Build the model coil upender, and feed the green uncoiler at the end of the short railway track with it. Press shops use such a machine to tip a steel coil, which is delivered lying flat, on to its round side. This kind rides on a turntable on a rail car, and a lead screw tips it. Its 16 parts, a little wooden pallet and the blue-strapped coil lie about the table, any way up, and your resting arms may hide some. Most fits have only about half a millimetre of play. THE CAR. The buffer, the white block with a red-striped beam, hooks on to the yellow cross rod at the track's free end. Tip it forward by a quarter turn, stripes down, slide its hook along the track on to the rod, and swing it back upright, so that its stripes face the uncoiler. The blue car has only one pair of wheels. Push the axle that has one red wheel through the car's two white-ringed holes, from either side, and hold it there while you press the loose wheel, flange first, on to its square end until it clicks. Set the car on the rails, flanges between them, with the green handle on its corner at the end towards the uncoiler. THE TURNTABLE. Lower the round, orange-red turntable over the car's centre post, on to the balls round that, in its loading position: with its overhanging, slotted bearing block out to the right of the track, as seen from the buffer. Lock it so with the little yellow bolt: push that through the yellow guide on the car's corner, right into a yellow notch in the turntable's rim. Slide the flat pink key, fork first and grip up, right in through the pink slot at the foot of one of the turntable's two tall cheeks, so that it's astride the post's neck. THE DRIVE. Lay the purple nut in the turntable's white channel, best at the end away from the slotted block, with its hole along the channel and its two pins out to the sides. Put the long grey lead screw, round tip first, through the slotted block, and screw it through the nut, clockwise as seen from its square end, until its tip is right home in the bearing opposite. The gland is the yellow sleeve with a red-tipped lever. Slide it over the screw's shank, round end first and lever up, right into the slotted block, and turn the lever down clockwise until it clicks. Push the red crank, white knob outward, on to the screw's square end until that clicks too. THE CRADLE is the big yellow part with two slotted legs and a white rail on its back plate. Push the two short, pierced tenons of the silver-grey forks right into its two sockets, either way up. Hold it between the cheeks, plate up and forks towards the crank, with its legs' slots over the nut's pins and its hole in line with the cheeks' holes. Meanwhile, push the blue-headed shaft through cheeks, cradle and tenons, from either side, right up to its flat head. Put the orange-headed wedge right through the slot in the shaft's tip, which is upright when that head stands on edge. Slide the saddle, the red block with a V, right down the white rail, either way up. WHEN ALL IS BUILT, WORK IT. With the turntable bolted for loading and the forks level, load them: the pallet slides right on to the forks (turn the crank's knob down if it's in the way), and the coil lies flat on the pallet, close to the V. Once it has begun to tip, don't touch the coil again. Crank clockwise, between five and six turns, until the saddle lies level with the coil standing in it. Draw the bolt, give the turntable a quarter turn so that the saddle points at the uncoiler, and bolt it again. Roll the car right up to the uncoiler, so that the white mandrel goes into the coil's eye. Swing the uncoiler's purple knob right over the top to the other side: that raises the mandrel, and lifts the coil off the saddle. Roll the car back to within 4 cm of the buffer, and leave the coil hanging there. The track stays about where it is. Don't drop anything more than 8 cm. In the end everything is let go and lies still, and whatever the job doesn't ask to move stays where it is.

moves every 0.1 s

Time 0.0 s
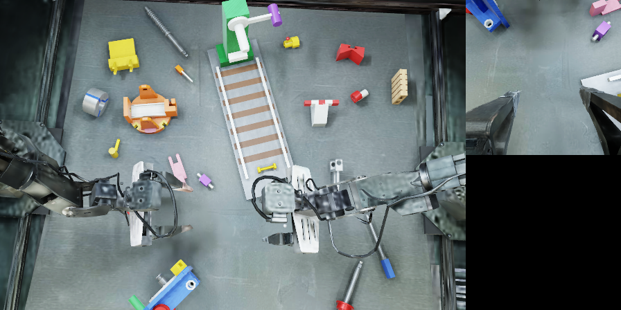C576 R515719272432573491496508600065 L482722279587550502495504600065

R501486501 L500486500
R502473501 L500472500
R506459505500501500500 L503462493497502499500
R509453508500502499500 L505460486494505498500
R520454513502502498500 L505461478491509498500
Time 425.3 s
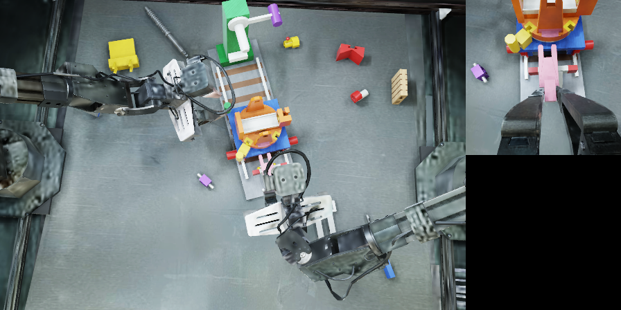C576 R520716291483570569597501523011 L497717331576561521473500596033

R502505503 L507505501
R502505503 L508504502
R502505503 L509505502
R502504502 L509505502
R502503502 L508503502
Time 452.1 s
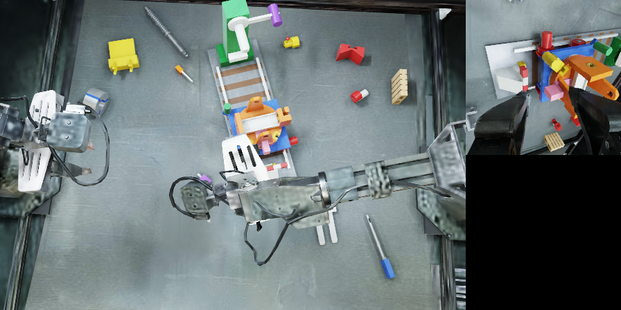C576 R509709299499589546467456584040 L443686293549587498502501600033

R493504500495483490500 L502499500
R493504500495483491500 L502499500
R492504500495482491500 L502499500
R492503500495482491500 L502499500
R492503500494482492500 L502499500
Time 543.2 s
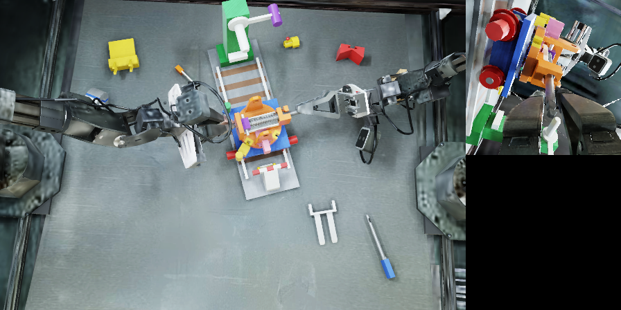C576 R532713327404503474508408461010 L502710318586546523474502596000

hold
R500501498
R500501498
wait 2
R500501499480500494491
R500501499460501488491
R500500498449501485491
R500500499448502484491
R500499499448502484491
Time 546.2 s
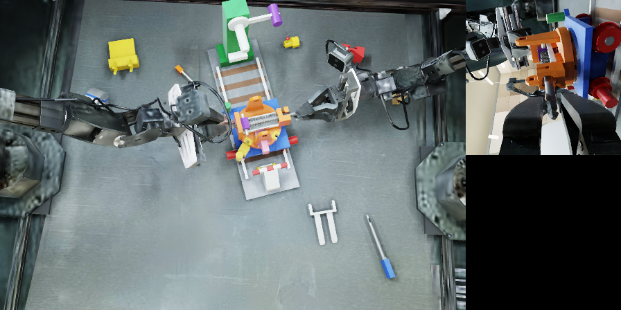C576 R531712324404506472509599491010 L502710318586546523474502596000

hold
hold
hold
hold
hold
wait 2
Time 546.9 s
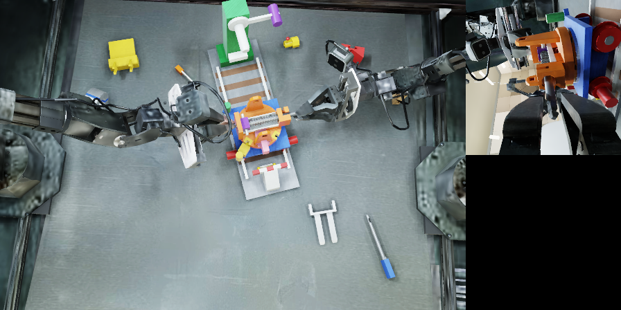C576 R531712324404506472509599491010 L502710318586546523474502596000

hold
hold
R500499498500499500515
R501499496499499499515
R501499497499499500512
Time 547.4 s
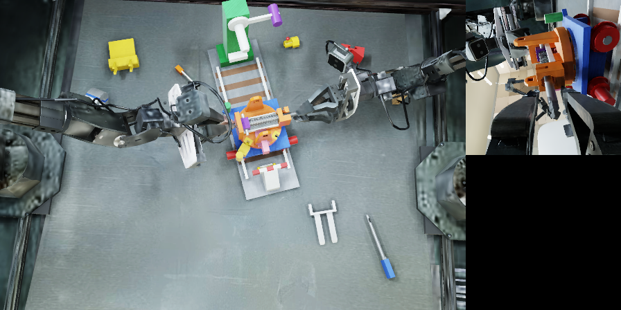C576 R531713324404507472510599491023 L502710318586546523474502596000

R501497498
R502497499498502501500
R502498500497505502500
R502498500518503508500
R502498498539500513500
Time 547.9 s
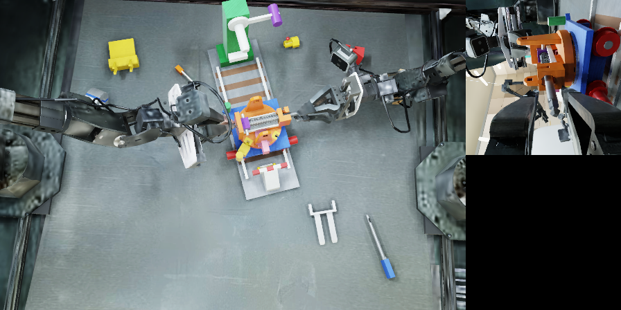C576 R532713324403506476504600506023 L502710318586546523474502596000

R501498498550499515500
R500497499552499515500
R500497499553499515500
R500497498553499515500
R501497497553499515500
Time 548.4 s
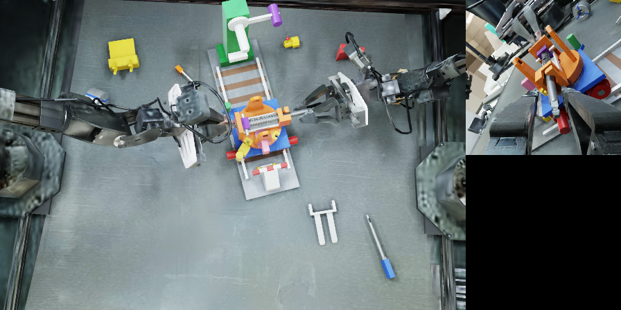C576 R532713324403505478485558580024 L502710318586546523474502596000

R501497497553499514500
R500497498553498514500
R500498498552498514500
R500498498552499515500
R501498497552499515500
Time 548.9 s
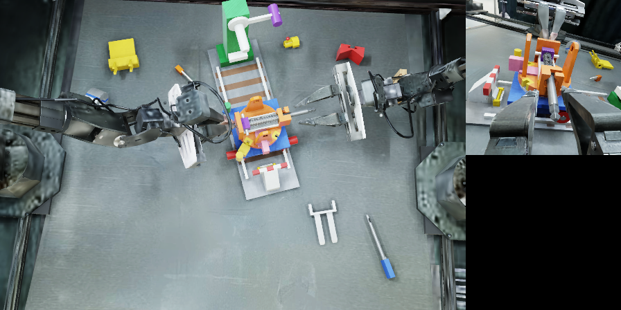C576 R532713324402504480479470593024 L502710318586546523474502596000

R501497496551498515500
R501498497551499514500
R501499496550499514500
R501499496550499514500
R501500496550498514500
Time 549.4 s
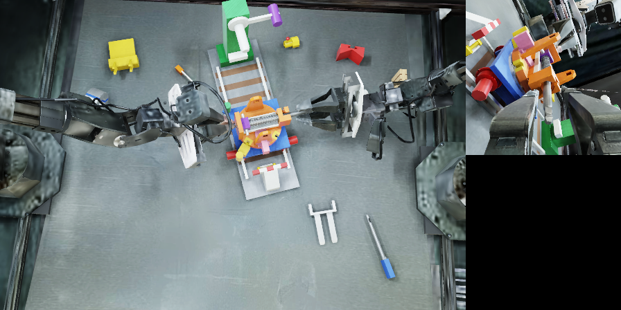C576 R532712324402502479492405532024 L502710318586546523474502596000

R501501497550498514500
R501502497549498514500
R501501497549498514500
R501501499530499509500
R500500499510500503500
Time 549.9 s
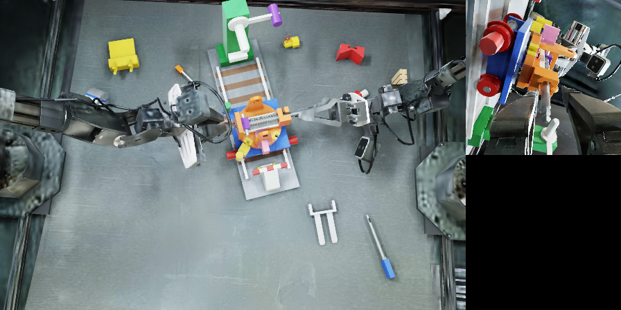C576 R532713323403501478508408462024 L502710318586546523474502596000

hold
hold
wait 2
R499501501
R499501504
R499502503
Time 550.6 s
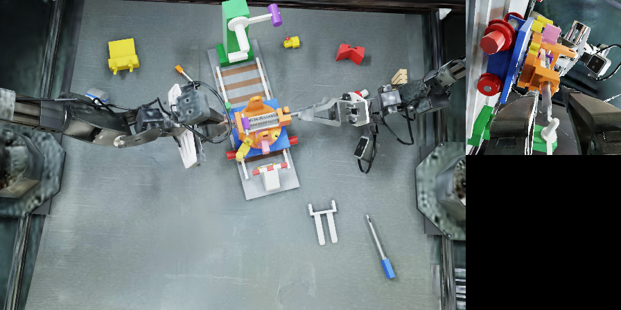C576 R532713324403501478508408462024 L502710318586546523474502596000

R500501503
R501500500
R501499497
R501499498
R501499498
R501499498
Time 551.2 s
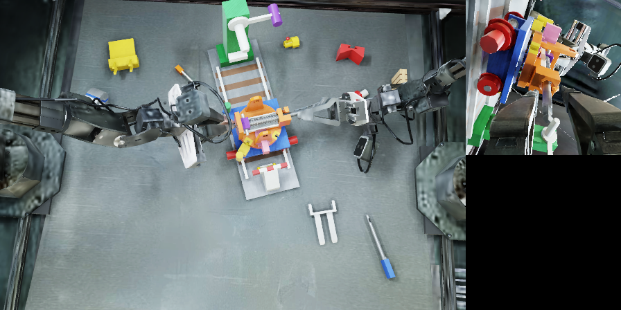C576 R531713324402501478508408463024 L502710318586546523474502596000

R502499498
R502499498
R502500498
R501499498
R501499499
R501499499
R501499498
R501499498
R501499498
R501499498
R501499498
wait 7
R500501503
R499502506
R499503508
R499502507
R499502507
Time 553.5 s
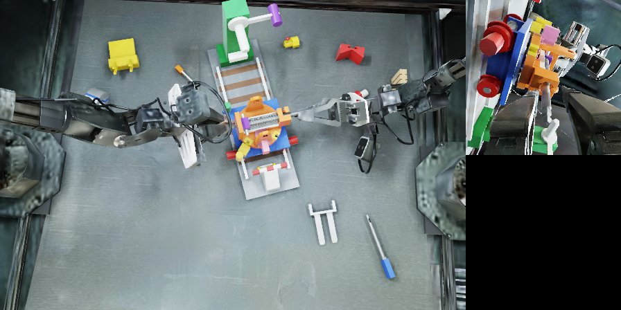C576 R532713323403501477508407463024 L502710318586546523474502596000

R499502505
R500501503
R500501503
R500502503
R499501504
R500501503
R500502503
R500501504
R500502503
R499501503
R499501503
R500502503
R500501503
R500501503
R500501503
R500501503
R500502503
R500502503
R500502503
R500501503
R500501503
R500502503
R500502503
R499501503
R500502503
R500501503
R500501503
R500501503500501500477
R500501503500501500477
R500501502500500500489
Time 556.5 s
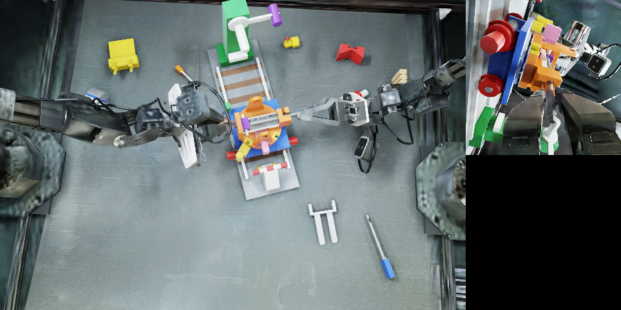C576 R532713324403501477508407463009 L502710318586546523474502596000

R500500502500500501491
R500500503500500501491
R500500502500500500491
R500500502
R500500502
R500500503
R500500502
R500501503
R500500502
R499500502
R499500502
R500500502
R500500503
R499500502
R499499502
R499500502
R499500502
R500500503
R500500502
R499499502
R500500502
R500500502
R500500502
R500500502
R500500502
R500500502
R499500502
R499499502
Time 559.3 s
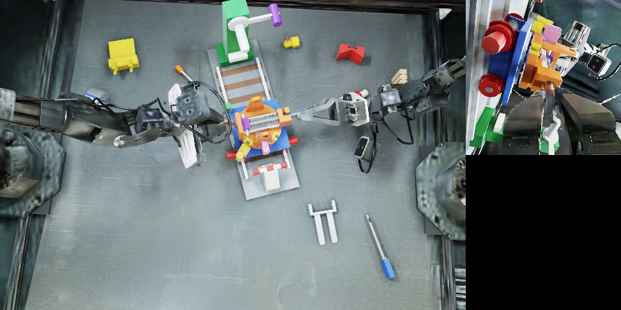C576 R532713324403501477508407464009 L502710318586546523474502596000

R499500502480501495491
R499499502460501490491
R499499501449501488491
R499500501447501487492
R499501500447501486492
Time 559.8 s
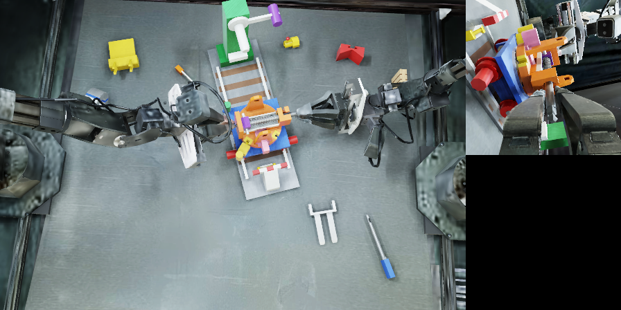C576 R532713324402499478494405530009 L502710318586546523474502596000

R499500500447501486492
R499500500447501486492
R499501500446501486492
R499501500446501486492
R499502500446500486491
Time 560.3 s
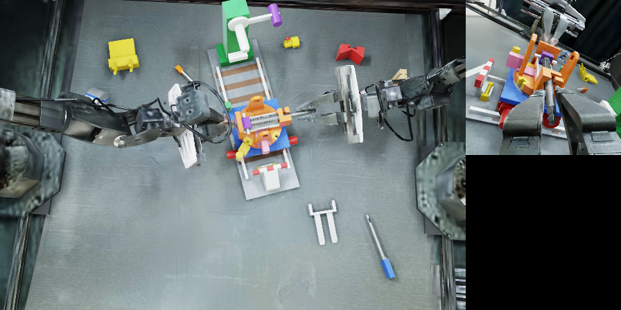C576 R531712324402500481482466592010 L502710318586546523474502596000

R499501500447500486491
R499502499447500486491
R499503499447500486491
R497502498447500486491
R497503497446500486491
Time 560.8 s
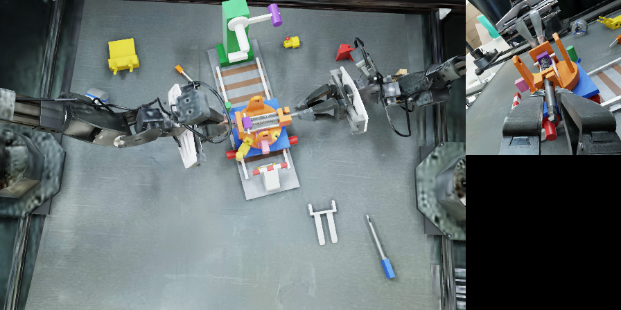C576 R531712325402502482486553584010 L502710318586546523474502596000

R497503497447500487491
R498503496446499487491
R498502495446499487491
R499501495447498487491
R499502494448498487491
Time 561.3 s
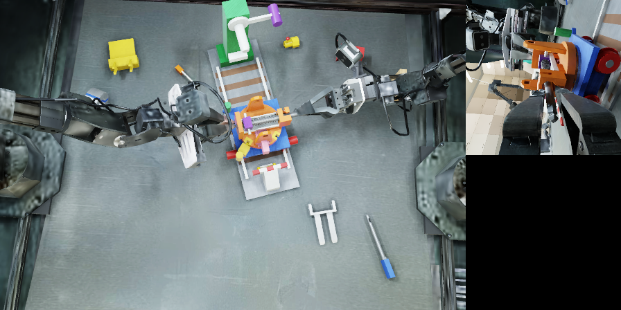C576 R531712325402504481502600509010 L502710318586546523474502596000

R499501495468498493491
R497500495488498498491
R495500495
R495500495
R500500500500500500491
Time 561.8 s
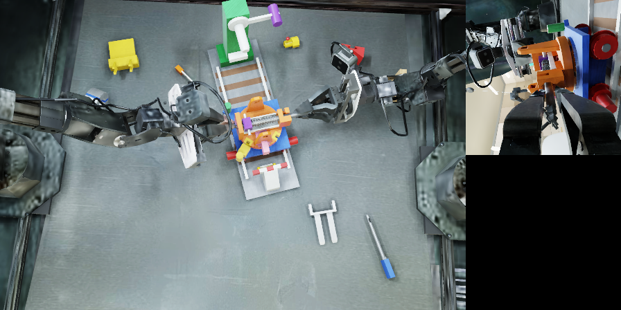C576 R531713325402504481506599489009 L502710318586546523474502596000

R500500500
hold
hold
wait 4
R499500499502499500521
R500499500501500501521
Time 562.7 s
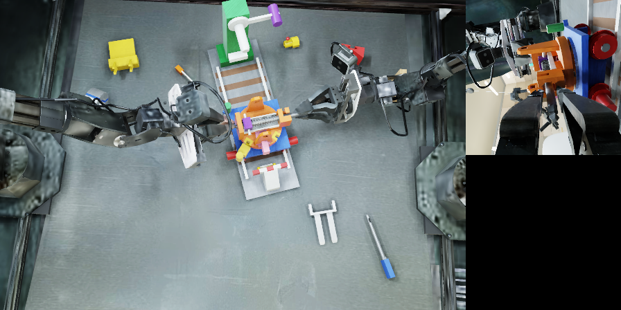C576 R531713325402504481506599489020 L502710318586546523474502596000

R500499500501500501517
hold
hold
hold
hold
hold
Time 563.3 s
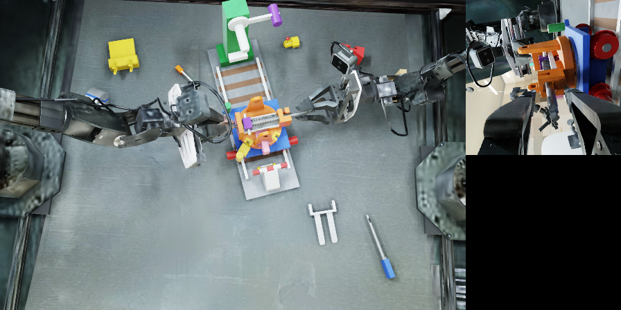C576 R531712325402503480506599490030 L502710318586546523474502596000

hold
R500501499517499504500
R500501500534499508500
R500500500543499510500
R500499501545499510500
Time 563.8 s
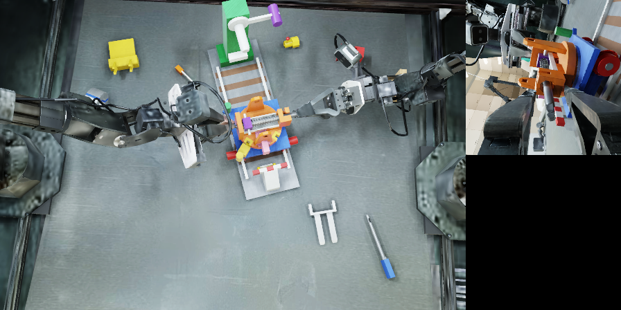C576 R531713325402503481497595531030 L502710318586546523474502596000

R499498501546500511500
R500498500546500511500
R500498500546500511500
R500498499545499510500
R500499498545499510500
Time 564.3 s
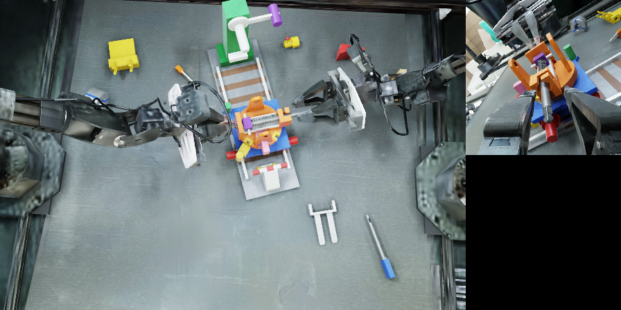C576 R530713326402502482485546588030 L502710318586546523474502596000

R500500498545499510500
R502495497528499506510
R504489498510500502510
R506482499501500499506
R507479500
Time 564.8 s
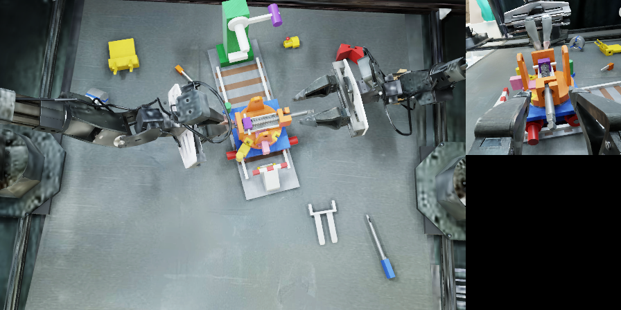C576 R531708325402501481481513597040 L502710318586546523474502596000

R508474503
R508471503
R506482502
R503493502
R502500501
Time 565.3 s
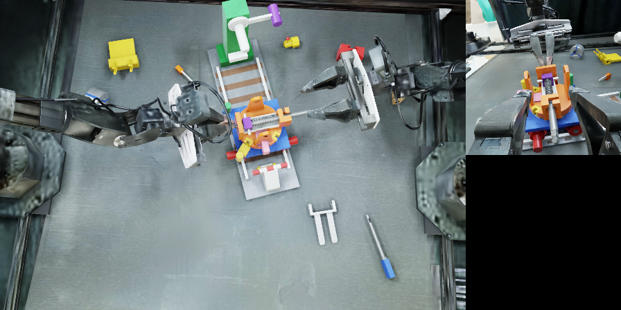C576 R533700325402502480481513597040 L502710318586546523474502596000

R502501502
R501501502
R501501502
R501501502
R501501502
R501501502
R501501502
R501501502
hold
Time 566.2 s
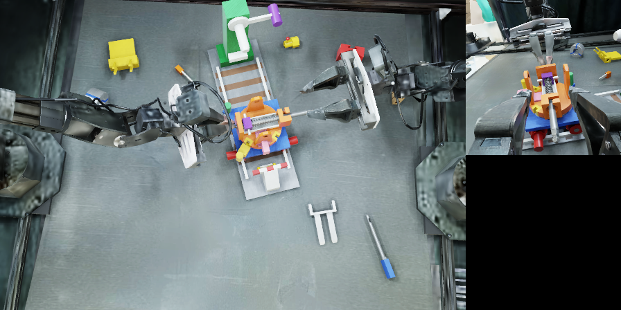C576 R533700325402502481481514597040 L502710318586546523474502596000

hold
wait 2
R498503515500507497506
R495506529500513494506
R495506540499517493500
R495505544499518492500
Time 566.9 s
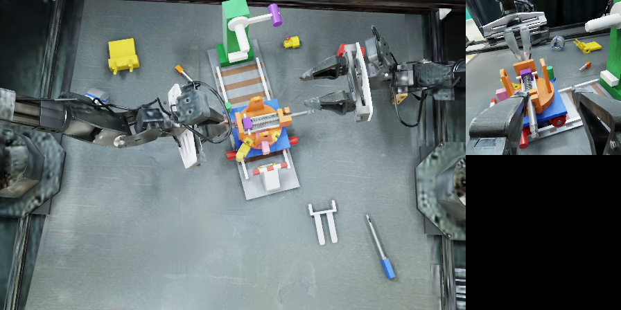C576 R533703334401510495497518598045 L502710318586546523474502596000

R497501533500513495500
R498499533500513496500
R500499538499516495500
R499498532500513496500
R502497533499514496500
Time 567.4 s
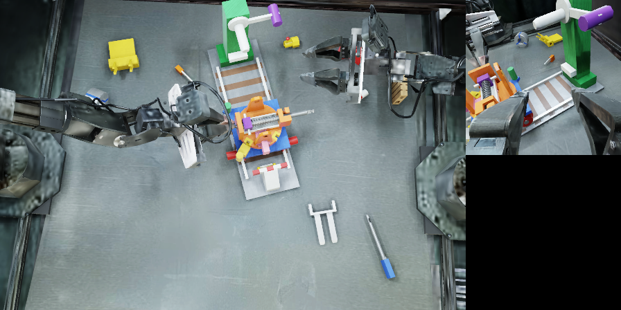C576 R533705348403519516520520596045 L502710318586546523474502596000

R504497538498516496500
R503496530499512497500
R505495532498514497500
R507495536497516497500
R511494541495520497500
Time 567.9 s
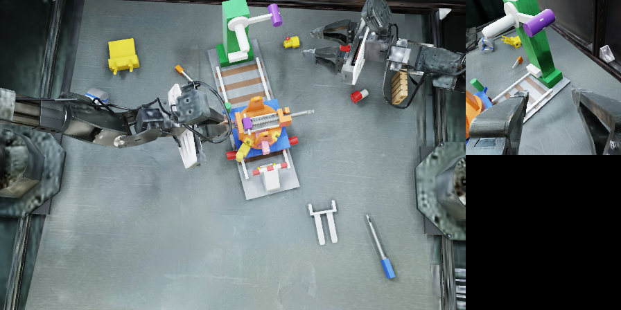C576 R537706361411527536542524587045 L502710318586546523474502596000

R513493542495521497500
R516494540494521497500
R517494537493520498500
R519493535492520499500
R519492532492520499500
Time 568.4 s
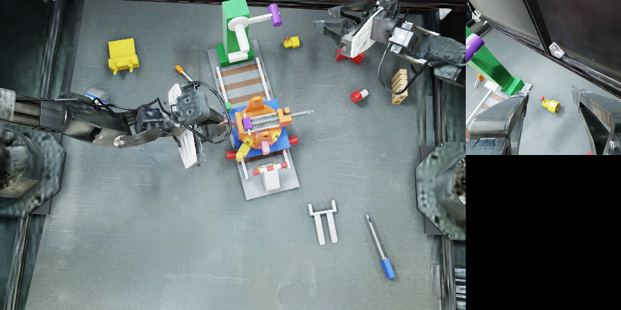C576 R546706376427538557568532566045 L502710318586546523474502596000

R520492529492520500500
R520492527491519500500
R521493524490519501500
R521492522491519501500
R520493518490518502500
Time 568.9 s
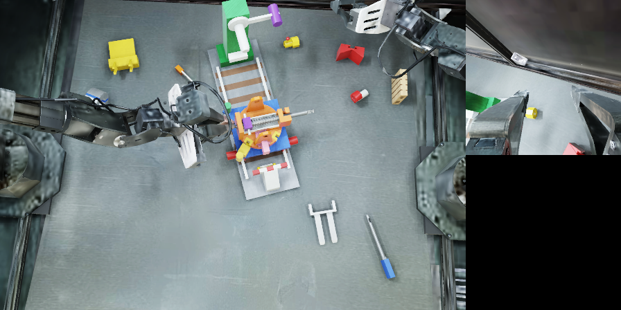C576 R556707385446549569584541536045 L502710318586546523473502596000

R519492515490518503500
R520493512489518503500
R519492510489517503500
R518493506488516503500
R517494504488516504500
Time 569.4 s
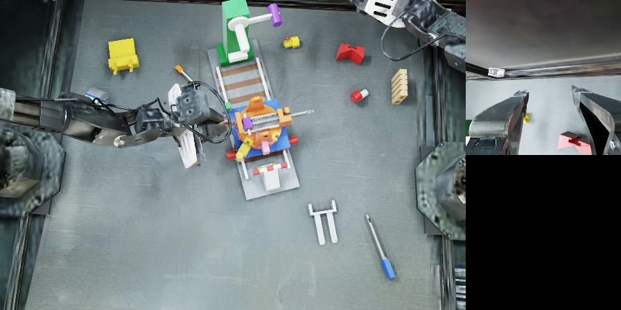C576 R566707387463562570587549503045 L502710318586546523473502596000

R515493501488516504500
R513493499487515505500
R512492497487514505500
R510492495487514505500
R508492491486513505500
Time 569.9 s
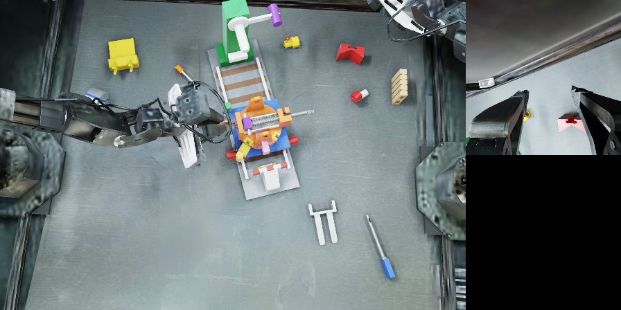C576 R572708383474575561580552470045 L502710318586546523473502596000

R507492489486513506500
R504491487486512507500
R502490486485512507500
R499490485485511507500
R497491485484510507500
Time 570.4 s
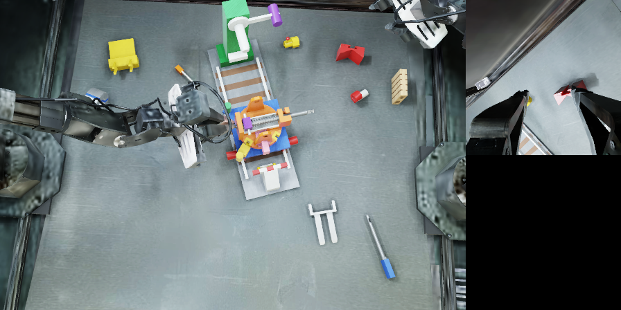C576 R574707375477586545566548443045 L502710318586546523473502596000

R492493489484509507500
R487496492483509507500
R480500500483509507500
R476505505483508507500
R472510509482508508500
